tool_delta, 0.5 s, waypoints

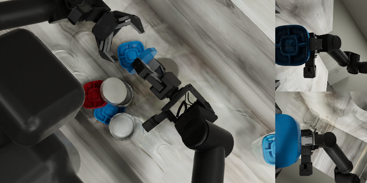R 11 996 256, -66 4 75, -38 -88 -29, 89. L -14 998 281, 68 1 -74, -64 51 -58, 107. Camera 1201, 0 99 17, 100 0 0

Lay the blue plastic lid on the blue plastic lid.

R499501503496500497486 L502500506500500499500
